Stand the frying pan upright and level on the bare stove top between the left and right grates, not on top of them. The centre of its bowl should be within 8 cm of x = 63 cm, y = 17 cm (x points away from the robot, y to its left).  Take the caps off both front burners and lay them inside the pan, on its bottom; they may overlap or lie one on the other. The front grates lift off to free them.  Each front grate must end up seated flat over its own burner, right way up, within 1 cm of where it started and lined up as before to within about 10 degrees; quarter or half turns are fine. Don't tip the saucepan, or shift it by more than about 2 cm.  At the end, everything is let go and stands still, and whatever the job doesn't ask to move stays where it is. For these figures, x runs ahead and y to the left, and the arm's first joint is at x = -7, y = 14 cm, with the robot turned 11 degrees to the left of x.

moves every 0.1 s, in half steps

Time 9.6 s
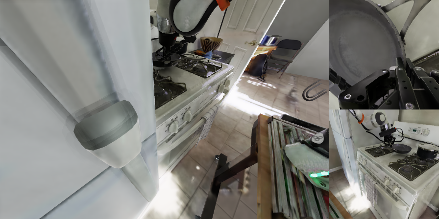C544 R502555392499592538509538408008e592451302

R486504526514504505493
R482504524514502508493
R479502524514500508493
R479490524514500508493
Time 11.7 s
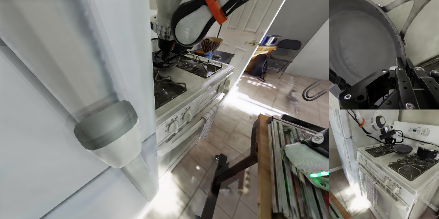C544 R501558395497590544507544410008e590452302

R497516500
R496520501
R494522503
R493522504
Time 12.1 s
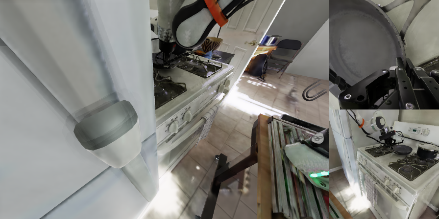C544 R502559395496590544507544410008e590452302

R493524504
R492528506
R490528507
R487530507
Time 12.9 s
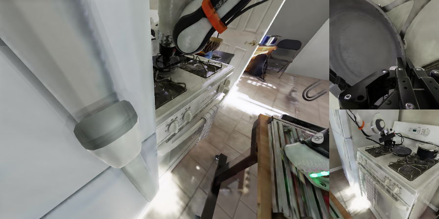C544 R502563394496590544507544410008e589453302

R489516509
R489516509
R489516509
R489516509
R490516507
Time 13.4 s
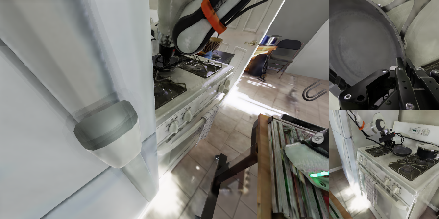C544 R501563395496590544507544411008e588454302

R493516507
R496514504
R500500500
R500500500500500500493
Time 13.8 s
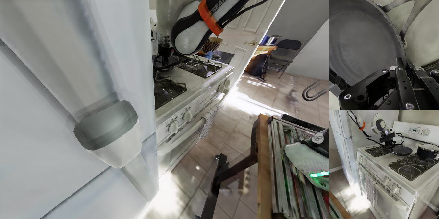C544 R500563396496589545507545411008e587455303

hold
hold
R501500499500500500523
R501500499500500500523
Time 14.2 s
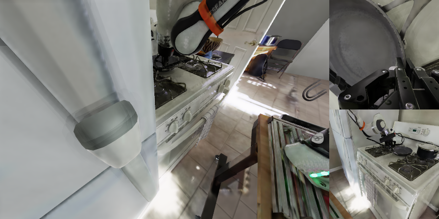C544 R500563396495589545507545411014e587455303

R501500499500500500522
R504502496499500499512
R504502496
R504502496
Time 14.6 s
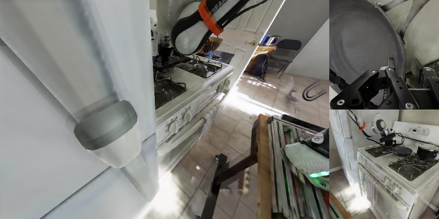C544 R500563396495589545507545411031e587455303

R504502496
R504500496
R504500496
R506500497
R506500497
R506500497
R506500497
R504500496
R504500496
R503500497
hold
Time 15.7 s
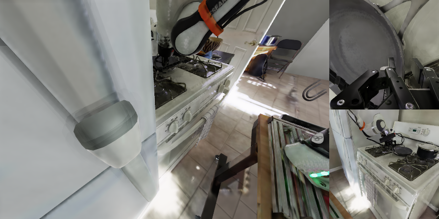C544 R500564396496589545507545411031e588454303

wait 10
R501480490
R503462480
R502440466
R502424452
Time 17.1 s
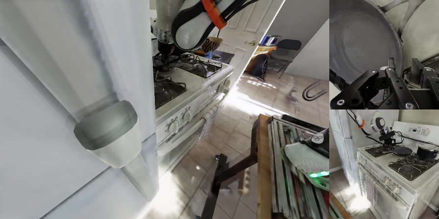C544 R500559394496590544507544411031e590452302

R499430441494508500508
R496442435487516502508
R489464428476530505519
R478482423468538508513
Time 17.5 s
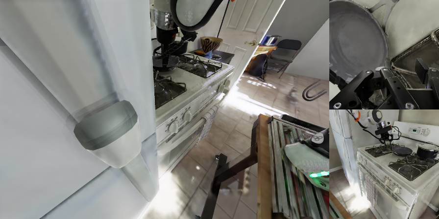C544 R500550383498593537500537407047e595448299

R466492417462546508524
R456496416459550508515
R453500422460550506526
R452506431463550506518
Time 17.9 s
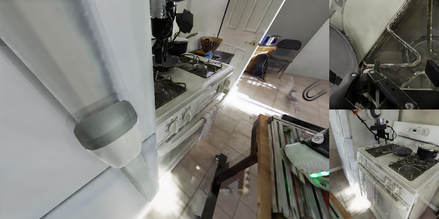C544 R497547368501599515479515403075e595448299

R457520450468544505518
R458532462472540503509
R461556471482530502508
R463572475492520500500
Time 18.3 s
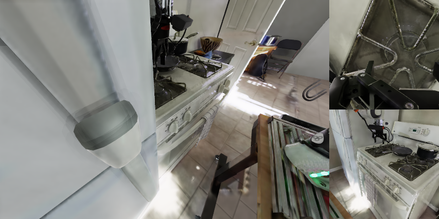C544 R494550359500600500464500407089e593450300

R467578482499514499500
R470576491500510500500
R473558502503510503500
R476540510504508504500
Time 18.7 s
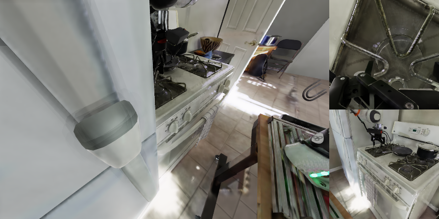C544 R493558356502600498462499407089e590452300

R479524513504508504500
R480516512504508504500
R480516512504508504500
R480516512504508504500
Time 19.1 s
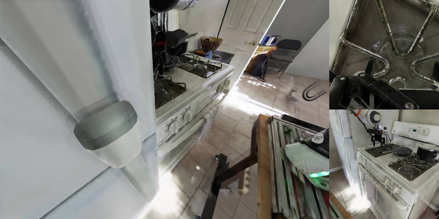C544 R492559356502600499461500408089e589453300

R483516512503506503500
R489514509
R492508506
R493500504
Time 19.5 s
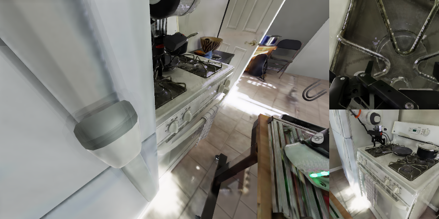C544 R490561357501600500459500409089e588454301

R496496504
R497494503
R501496501
hold
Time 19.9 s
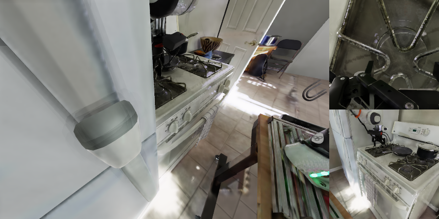C544 R489561357500600500459500409089e587454301

R504500501
R506500500
R504500499
R503500497
R503500497
R503500497
R503500497
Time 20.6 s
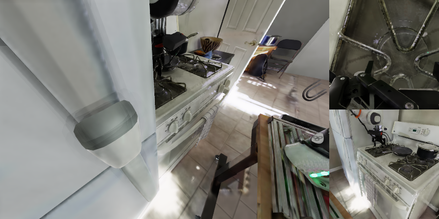C544 R490561357500600500459500409089e587454301

hold
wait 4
R500506500
R500514500
R499522499
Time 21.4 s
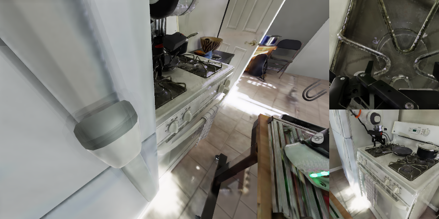C544 R490562357501600500459500409089e587454301

R497528500500502500500
R496530501
R493530502
R492522503
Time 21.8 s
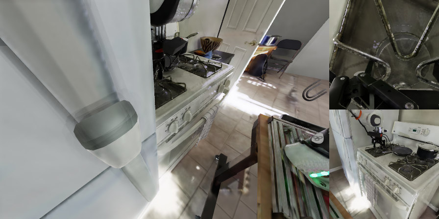C544 R491565357503600499459500409089e586455301

R490514504503500506500
R490508504503500506500
R490504504503500506500
R492504503503500506500
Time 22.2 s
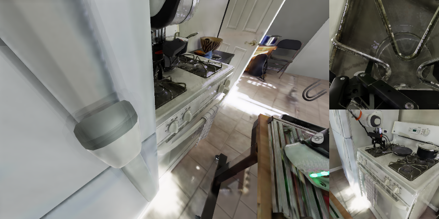C544 R491566357503600499459500409089e585456301

R492504503503500506500
R493504502
R499504499
R501504496
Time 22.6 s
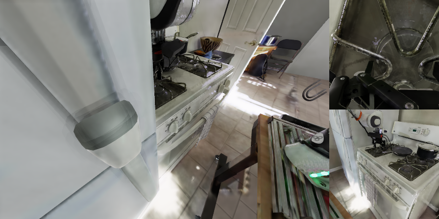C544 R489566358501600501458501409089e585456301

R501502496
R501500496
R503498497
R501496499
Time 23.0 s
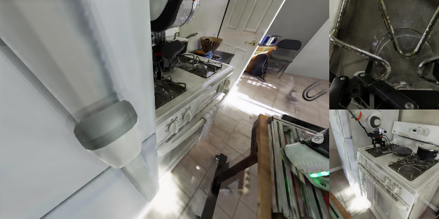C544 R489567357500600500459501409089e585456301

R503496500
R503496500
R503496500
R503496500
R503496500
R503496500
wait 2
R501500499500500500460
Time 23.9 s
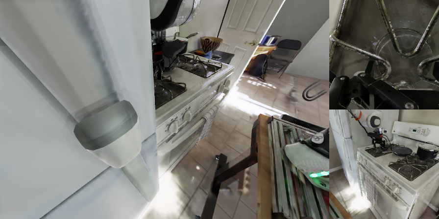C544 R490567357500600500459500409087e586456301

R501500499500500500460
R500500500500500500460
R500500500500500500460
R500502500500500500460
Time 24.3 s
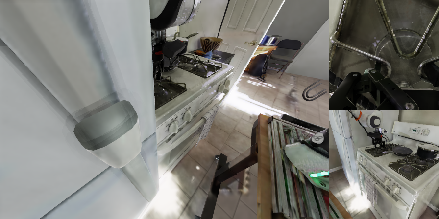C544 R490566357500600500458500409068e586455301

R500502500500500500460
R500502500500500500460
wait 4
R499486496
R497472492
R494450483
R493428476
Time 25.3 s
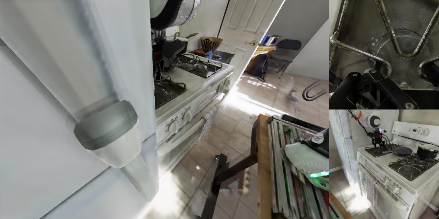C544 R489566356500600500458500409068e586455301

R495392479
R500362486
R507342501
R514334514
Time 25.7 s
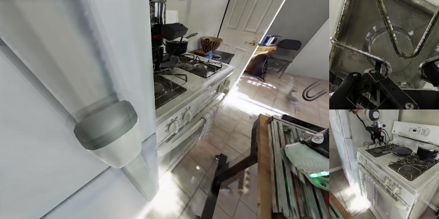C544 R489551353499600499459498409068e591451300

R539358538503506497490
R560384561504512496490
R589424589503518494490
R609452606503522494490
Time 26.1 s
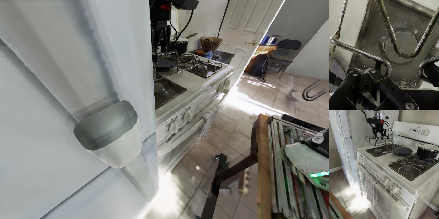C544 R496537361499600499454499411068e598447300

R622470613501522496490
R628478610501522496490
R626476605501520499490
R622474604503518500490
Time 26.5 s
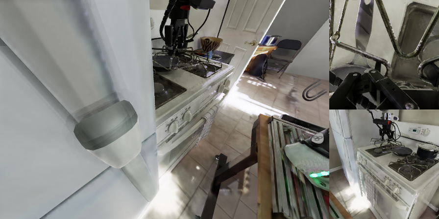C544 R515537379501600498441499419068e604445304

R619472604503516500490
R616472607504516501490
R616472610504514501490
R615474611504514501490
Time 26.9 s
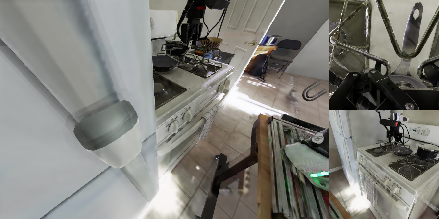C544 R533537394501600498432499426068e609443307

R614474613504514501490
R611474613504516501490
R606476611504516501490
R604480611503516503490
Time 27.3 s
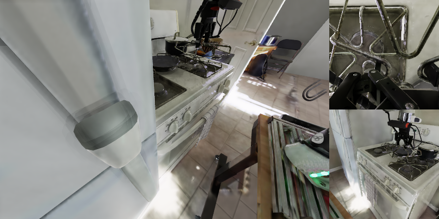C544 R552537410502600498425500434068e612443311

R581498598503512503490
R559514588503510503490
R528538569504504501490
R505554552
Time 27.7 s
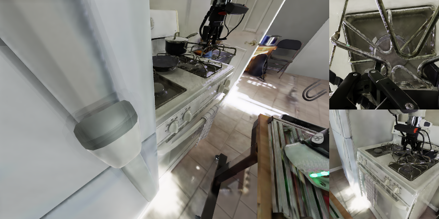C544 R564542419501600498420500440068e612445315

R492564537
R486566526504496501490
R488550521503494503490
R486532520503494503490
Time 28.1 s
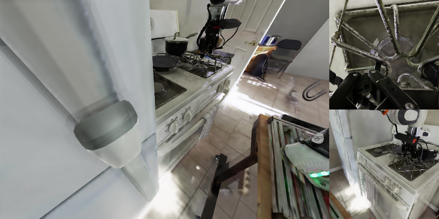C544 R564554420502600498420501440068e608448318

R488516521503494503490
R488508521504496504490
R489506523504496504490
R490510521504496504490
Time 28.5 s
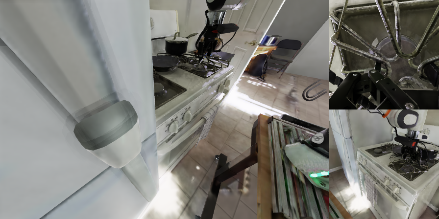C544 R563557421501600499420501441068e607449319

R492508517503494503490
R493506516501494501490
R493506516
R493506516
R493506516501494501521
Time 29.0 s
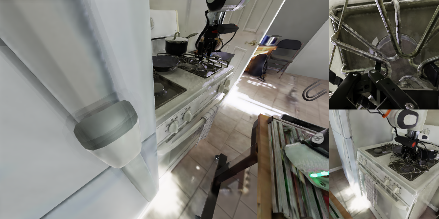C544 R563557421501600500420500440068e607449319

R493506516501494501521
R495506514501496501521
R495506514500496500515
R496502510
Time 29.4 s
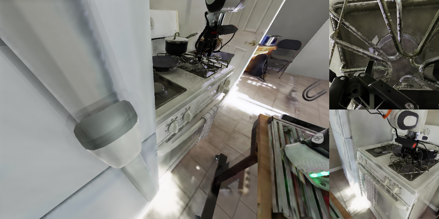C544 R563559422500600500421500439089e606449319

R496498510
R497496506
R497496503
R500496500
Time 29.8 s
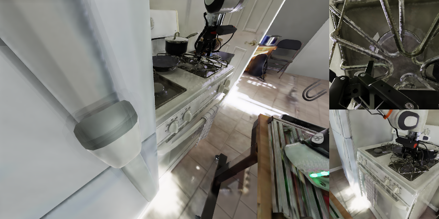C544 R562559424500600500421501438088e606450320

hold
R501496499
R501496496
R501498496
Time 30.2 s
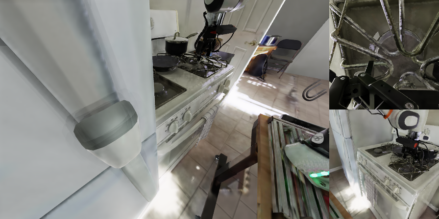C544 R562558424500600500421500438088e606450320

R501498496
hold
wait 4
R503482497
R504462496
